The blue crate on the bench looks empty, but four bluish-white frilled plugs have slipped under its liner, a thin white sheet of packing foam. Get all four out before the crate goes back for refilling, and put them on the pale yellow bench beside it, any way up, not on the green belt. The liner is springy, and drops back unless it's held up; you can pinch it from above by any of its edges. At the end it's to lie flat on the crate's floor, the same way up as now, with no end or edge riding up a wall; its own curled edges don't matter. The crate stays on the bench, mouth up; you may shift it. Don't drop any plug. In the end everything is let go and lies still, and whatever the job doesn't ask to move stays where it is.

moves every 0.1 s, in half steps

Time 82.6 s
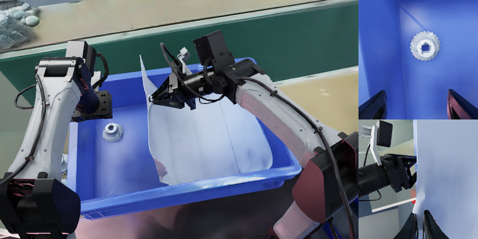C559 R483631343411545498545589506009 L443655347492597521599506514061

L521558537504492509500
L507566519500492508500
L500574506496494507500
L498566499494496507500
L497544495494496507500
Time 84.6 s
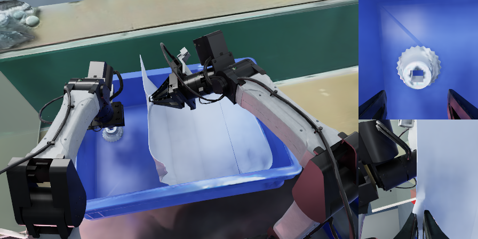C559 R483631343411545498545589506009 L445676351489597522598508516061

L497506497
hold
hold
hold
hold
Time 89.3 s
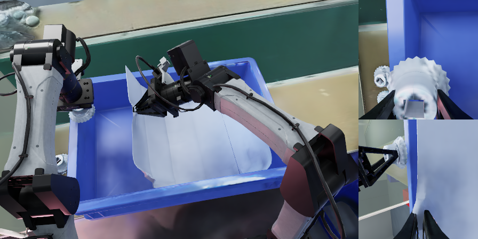C559 R471639340415553496552585508009 L431645347488597520598508519040

R427540495505506481492 L426482489505506491500
R428542497505506481492 L426484489506508491500
R431546496505506481492 L428492489506508491500
R433550494505506481492 L428498489506508491500
R436554493506506479492 L433512494506508491500
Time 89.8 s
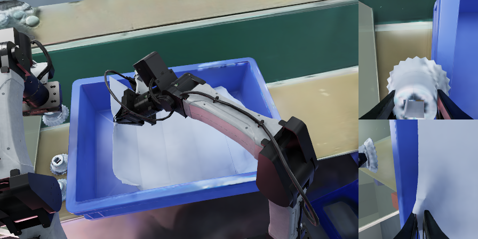C559 R457649338422563498562578510009 L414645344492597521598504520040

R438558494506504479492 L437528496505508491500
R444564493506504479492 L452548495502508492500
R448568494505504481492 L461560498502508494500
R454572494506504479492 L478564496502506494500
R458574493504504476492 L488556499505506497500
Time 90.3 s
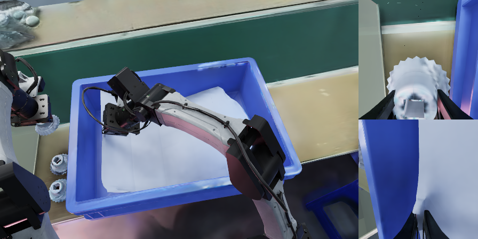C559 R446662336431572500572569512009 L403661345495598519598501518040

R462576494506504471492 L496550499507504498500
R466582495507504465492 L502542501509504498500
R472590497510504461492 L502536501511502499500
R476594498510504461492 L501532502511502499500
R482588499510504463492 L501528502510500501500
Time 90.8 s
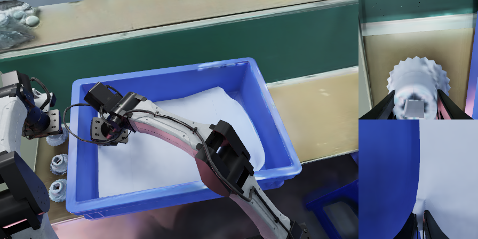C559 R439678335448585501585551514009 L402680345496598519599501517040

R485576500511504468492 L501520504510500501500
R489562501511504474492 L501516502508500500500
R493544502509504482492 L501500502507500498500
R499528504507504488514 L501498502507500498500
R501518502505502491513 L501502504507500498500
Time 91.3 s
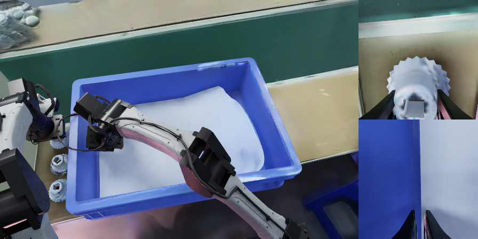C559 R437686334458591504590541515016 L402685346495598521599501517040

R502514501504502493510 L503508503
R500516500503502495500 L503508503
R502518499503502495500 L503510503
R502518499502502492500 L503512503
R503518497502502494500 L503516503
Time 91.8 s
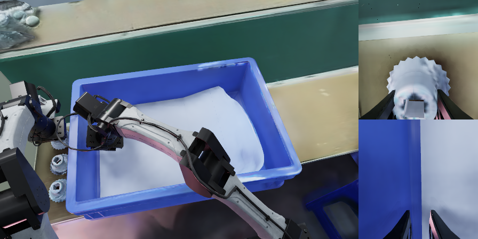C559 R438686335459591506590540515021 L402688346495597522599501517040

R501516496 L504516501
R499506496 L504514499
R501506496 L504508499
R501504498 L504504501
R502504499 L503504503
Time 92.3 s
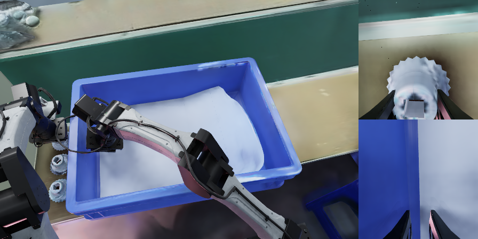C559 R438687335461592506591538515021 L402689346495597522599501517040

L504504501
L504504501
hold
L504502499
hold
L504502499
L504502499
L502502499
L504502499
L504502499
L504502499
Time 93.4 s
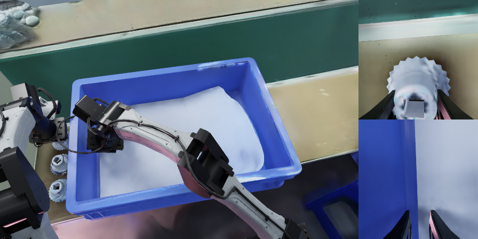C559 R438688335461592506591538515021 L402689346496597523599501517040

L504502499501500498515
L504502499501500498515
L502500501500500500509
L498494501
L496494501
L496496501
R511472499 L496478501
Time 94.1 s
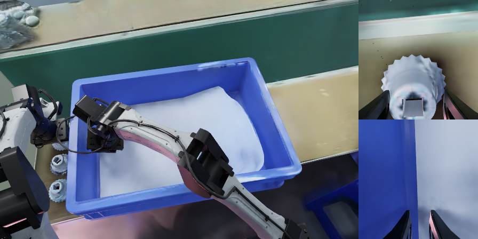C559 R438688335461592506591538515021 L403690346497597523599499517054

R522446496 L496460501
R537412493 L496424501
R544376497 L492388506505500505500
R549356503506500510540 L488354513511500507500
R558362507506500508540 L489332511512500507500
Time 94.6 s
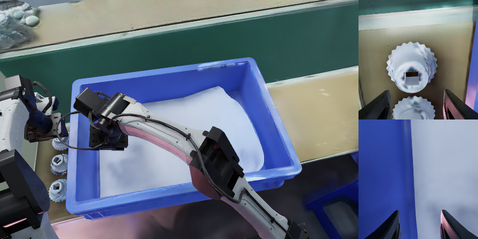C559 R445675331463593505592536514051 L404679344500599517599497517054

R561394510505500503519 L494334509516500509500
R557422511505498503500 L498350506516500510500
R553440510506498502500 L505368497512500507500
R540454507 L504398501512500507500
R544452508506498500500 L520412495512500507500
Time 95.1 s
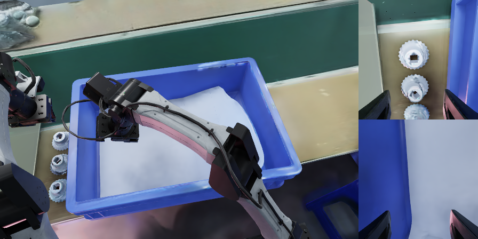C559 R453664332463593507592536515061 L404658344498598520599498517054

R552448508506498500500 L540420482507500506500
R551450510506500500500 L541418480509498506500
R558446516510500501500 L553414481512498507500
R567450514511500499500 L561420473512498507500
R576452516513500497500 L572440461509498506500
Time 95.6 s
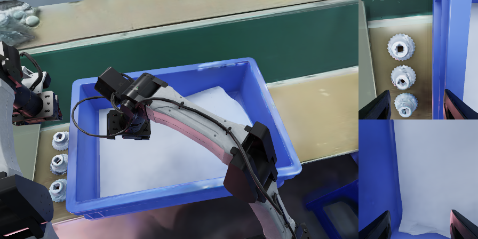C559 R463659332465593508593534515061 L414649340499598521599497516054

R578450519513500497500 L578460455505496505500
R577452521516500496500 L575470458505496505500
R578454519516500496500 L575474460505494505500
R580458517514500495500 L572474461504494507500
R580458517514500495500 L572474463504492507500
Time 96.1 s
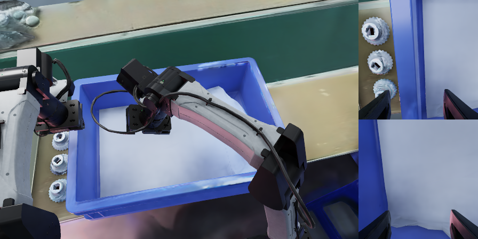C559 R476654334467594513594531516061 L432648332499598520599498514054

R580460517514500495500 L571476465507492506500
R581460514514498493500 L571478467507492506500
R584462512512498493500 L570480469507492506495
R584462512512498493500 L571480474507492504495
R581464514512500493500 L572482478506492500492
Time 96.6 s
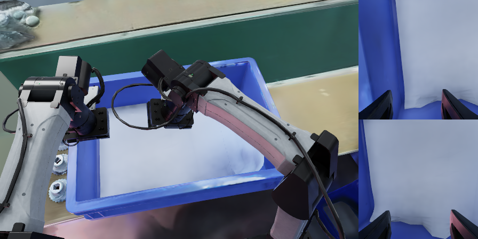C559 R490648335470594518595527517061 L449648327499598520599498513049

R582464512512498493500 L572484480508490494492
R582466512512498493500 L573486482509490490492
R582466510512498493500 L577486483507492488493
R580466509512498493500 L582486487507494483500
R581466507512498493500 L586488490507494481500
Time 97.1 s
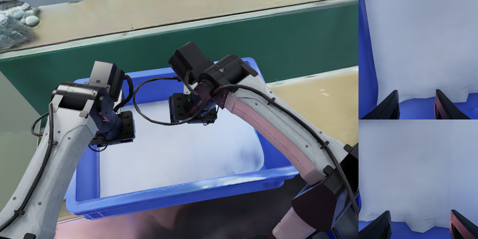C559 R504643337473593523596523517061 L465649326505597522599492515037

R581468507512498493500 L586492488505494481500
R581468507510498492500 L586492488505494481500
R581470507511498490500 L586492488505494481500
R581470507511498490500 L587494490503494480500
R579472505511498490500 L586496490501494482500
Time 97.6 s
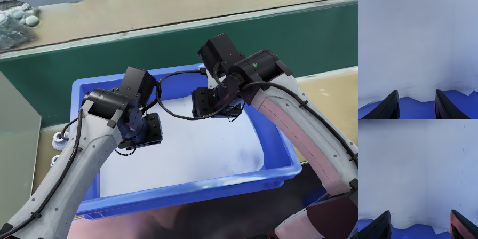C559 R519639339476593528597520517061 L483649325516595525597480515037

R580470503510498492500 L587500492501494482500
R580470503510496492500 L586506494499494481500
R580472503510496492500 L586512494496496482500
R577472500510496492500 L587516492496496482500
R575474499508496492500 L589514493496496482500
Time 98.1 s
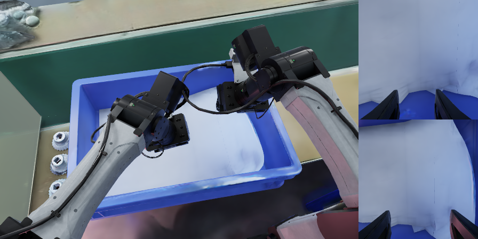C559 R534634341480592534598515517061 L501650326527592528594468514037

R573472499508494492500 L587514490496496484500
R573472499508494492500 L585516492496496484500
R571468498510494492500 L586514494496496482500
R568464500512494495500 L586510496496496482500
R568460500511494497500 L586512496496496482500
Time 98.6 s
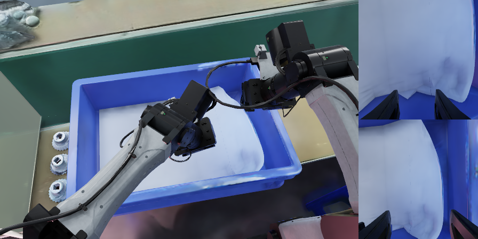C559 R549632342486592537598509515061 L518654325537589528590458514037

R566458501511494497500 L589512499499498481500
R564454501513492497500 L588506503499498479500
R562454500516492496500 L588508503499498481500
R562454500516492496500 L588512505497498487500
R562454500514492495500 L589508509498498491500
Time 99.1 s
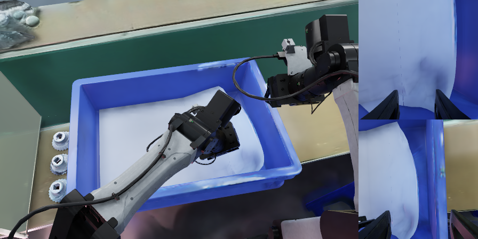C559 R563628343489591541599505514061 L535659326545585527585450515037

R540460498511492497500 L564496509502498492500
R535464499511490497500 L557494513503496495500
R533470501509492498500 L554492516505496495500
R539470502509494498500 L555496517505498497500
R524476502506494500500 L538498512
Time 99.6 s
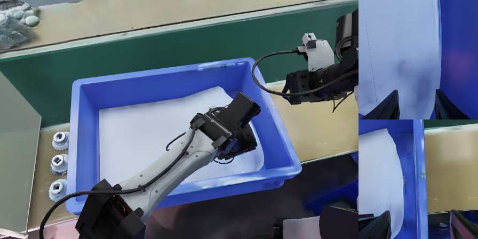C559 R572623344491589545599502516061 L546663327548584525584448515037

R520482501504494499500 L531496515504496499500
R518484503504494501500 L527492516506496500500
R520482503504496499500 L529494514506496500500
R516482502504496501500 L526496511506498500500
R514484502 L524494513506498500500
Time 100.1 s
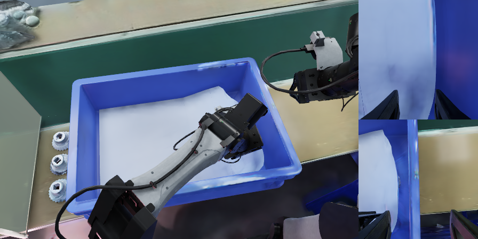C559 R575622344492588546599501517061 L550665328548584525584448516037

R516484502504496501500 L523492514506496500500
R516484502 L525490515506496500500
R514484502 L524492511506498500500
R510486503 L516492509
R504488501 L511490507
